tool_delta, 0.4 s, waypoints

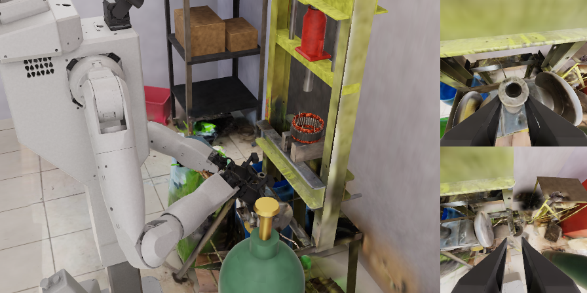R 178 1240 1412, 73 67 12, 19 -4 -98, 26. L 167 1306 1658, 85 50 16, 18 1 -98, 37. Base. Camera 2160, 0 56 83, 100 0 0

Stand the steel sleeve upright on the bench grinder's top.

R500500500500500500499 L503502507501503499484 B500500500
